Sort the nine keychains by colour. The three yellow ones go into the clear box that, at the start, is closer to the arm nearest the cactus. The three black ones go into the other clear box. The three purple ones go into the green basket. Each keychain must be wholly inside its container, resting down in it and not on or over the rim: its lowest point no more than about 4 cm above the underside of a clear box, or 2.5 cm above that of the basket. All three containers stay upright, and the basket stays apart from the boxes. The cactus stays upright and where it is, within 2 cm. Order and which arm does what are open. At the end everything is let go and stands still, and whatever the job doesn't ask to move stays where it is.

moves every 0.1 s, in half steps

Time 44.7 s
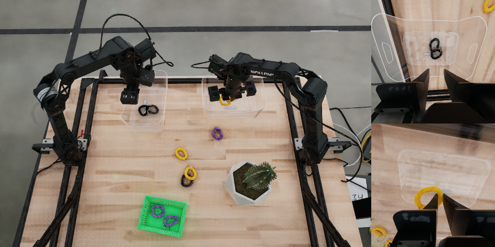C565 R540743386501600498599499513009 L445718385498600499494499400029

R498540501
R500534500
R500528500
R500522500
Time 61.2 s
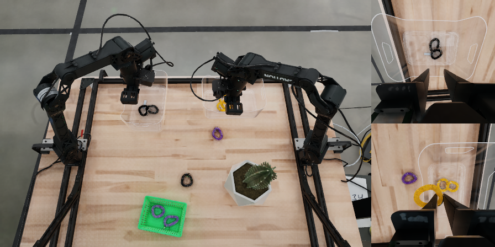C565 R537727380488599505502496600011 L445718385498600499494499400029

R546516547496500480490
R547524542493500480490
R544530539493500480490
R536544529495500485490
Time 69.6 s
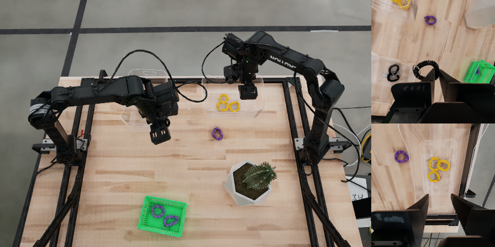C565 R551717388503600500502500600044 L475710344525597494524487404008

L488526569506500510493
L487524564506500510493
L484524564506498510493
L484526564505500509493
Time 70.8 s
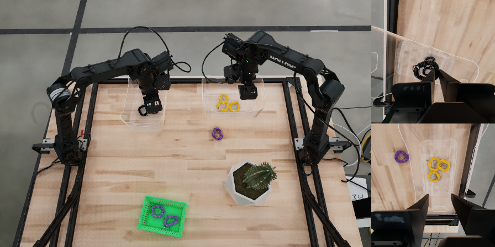C565 R551717388503600500502500600044 L460726381504600500526499403008

L465536549499502511493
L470544545499502511493
L478556532498502507493
L483562523
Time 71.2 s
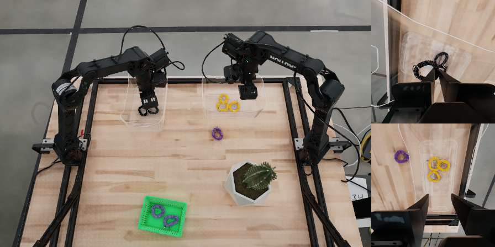C565 R551717388503600500502500600044 L455734388498600499525499403008

L492562509
L498558504
L501546502
L500540500
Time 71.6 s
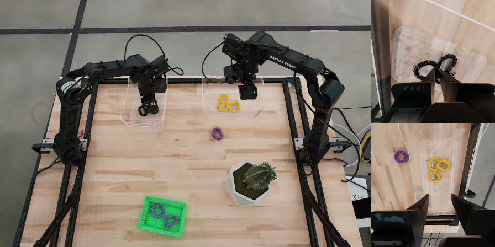C565 R551717388503600500502500600044 L454746390498600499525499403008

L500528500
L500524500
L501510502500500500514
L499500498500500500514
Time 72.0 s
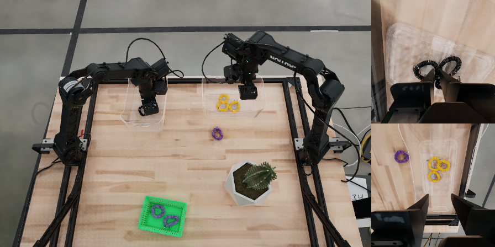C565 R551717388503600500502500600044 L454750390498600499525499403014

L499470498500500500511
L499446498
L524418487506490489500
L547404475512480477500
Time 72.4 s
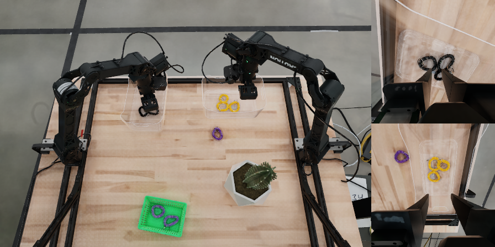C565 R551717388503600500502500600044 L456738388502600501529501404020

L571408462513474470500
L581420459513474470500
L550454475508486482500
L518484490503496495500
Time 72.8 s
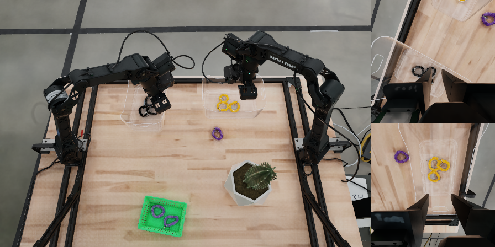C565 R551717388503600500502500600044 L469725382517598510543502410020

hold
hold
hold
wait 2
L509502498502498499500
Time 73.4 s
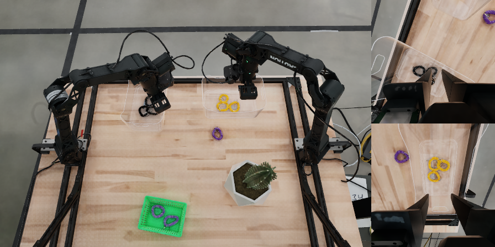C565 R551717388503600500502500600044 L468726382516598510542503409020

L536506493503496497500
L574516481506492495500
L607524468509490492500
L628532450511486488500
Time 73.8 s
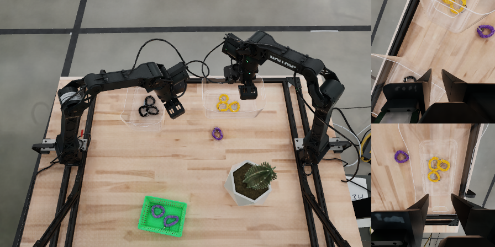C565 R551717388503600500502500600044 L481729379518597515546505411020

L641538431511486485500
L642546411511484482500
L633546397509484479500
L615546392506486479500
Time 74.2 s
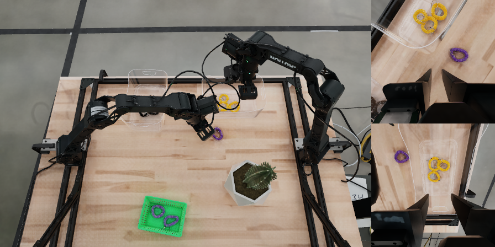C565 R551717388503600500502500600044 L511740359527593526556506418020

L595542396501488480500
L568534417501490483500
L538522446502494490500
L514506480
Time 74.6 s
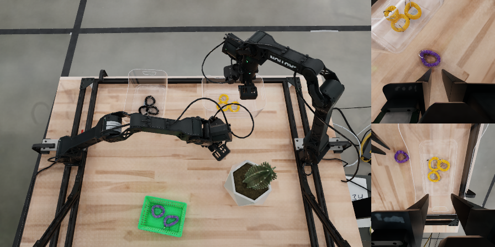C565 R551717388503600500502500600044 L523746345534589529561502421020

L505500496
hold
hold
hold
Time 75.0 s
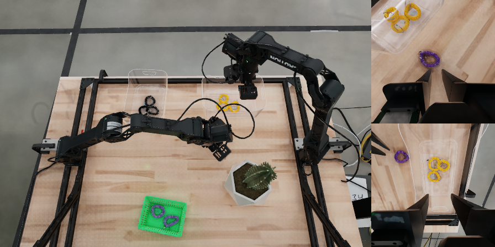C565 R551717388503600500502500600044 L523746345534589529561502421020

hold
L501502502500502500505
L507502505499504498505
L508504503
L508506503498504501500
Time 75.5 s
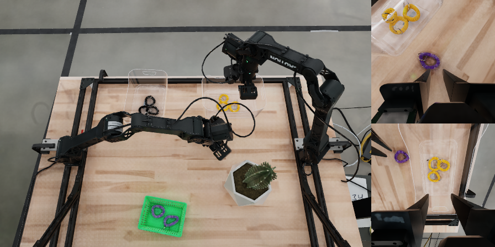C565 R551717388503600500502500600044 L524746346535589528560502420024

L508506503
L508506503500504500500
L507504505500504500500
L508504503500506500500
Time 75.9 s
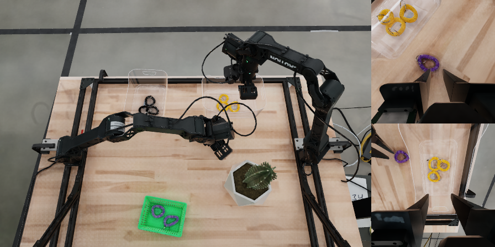C565 R551717388503600500502500600044 L526747347536589527558502418024

L510504505
L508506503
L507508502500502500500
L505508503
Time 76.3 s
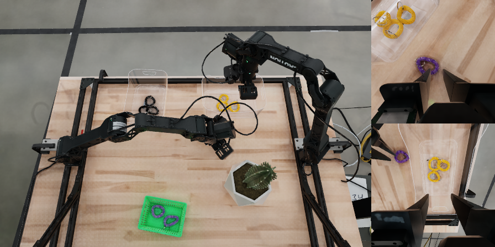C565 R551717388503600500502500600044 L527748347536589527556502417024

L507508505500504500500
L507506505
L507508502
L505510503
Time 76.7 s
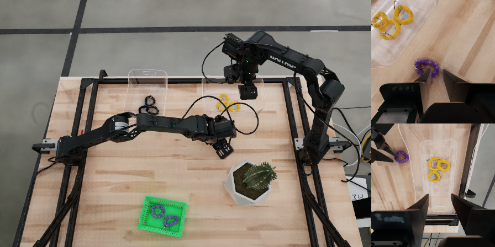C565 R551717388503600500502500600044 L529750348537589526555502416024

L505504503
L504506502
L504506502
L504508502
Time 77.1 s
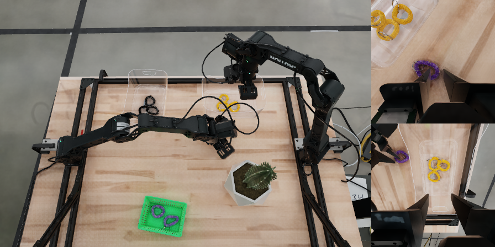C565 R551717388503600500502500600044 L529751348537589526555502417024

L504508505
L504508502
L503508500
L503506503
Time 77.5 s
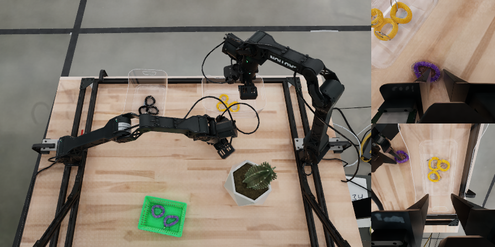C565 R551717388503600500502500600044 L530753349537589526555502417024

L503508503
L503510503
L504512502
L503514503
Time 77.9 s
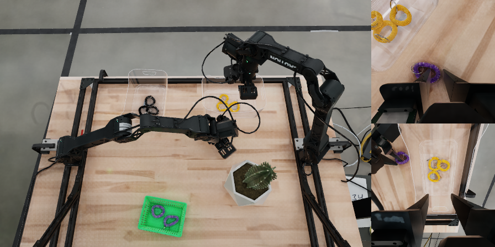C565 R551717388503600500502500600044 L531753349538589526555501416024

L503514500
L500500500500500500500
L500500500
L498506501
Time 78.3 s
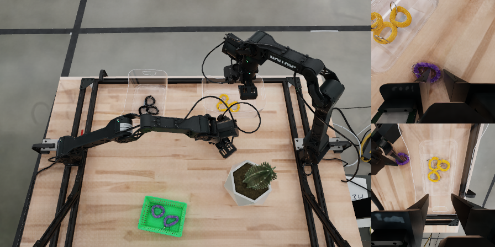C565 R551717388503600500502500600044 L532753350538589526555501417024

L498506501
L497508500500500500476
L497506500500500500476
L497506500500500503487
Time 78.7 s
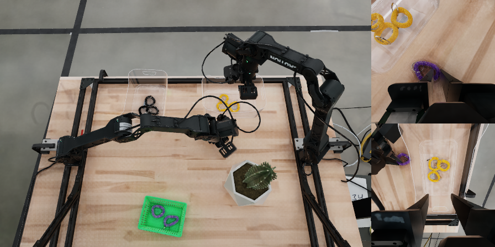C565 R551717388503600500502500600044 L532753350539588527555501417013

L499506498500500503488
L497506500498500501488
L497504500500500500488
L485482492500502503490
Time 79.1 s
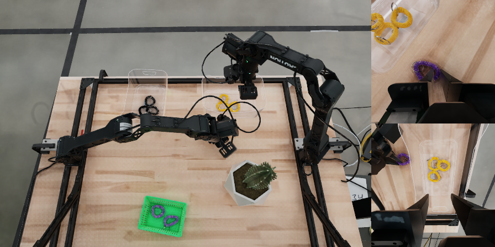C565 R551717388503600500502500600044 L531753350538588527555501417012

L471462482
L471428475499516508490
L477398470501530510490
L486426481501524507490
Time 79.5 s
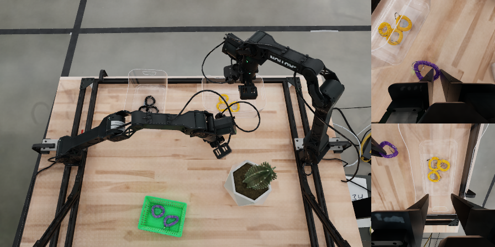C565 R551717388503600500502500600044 L526741345535591522546504411012

L496472493501508502490
hold
L501496502
L501494502
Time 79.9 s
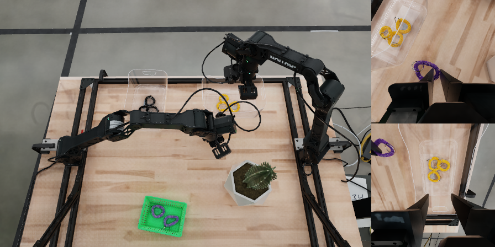C565 R551717388503600500502500600044 L525739344535591521543504410012

hold
L503496500
hold
hold
hold
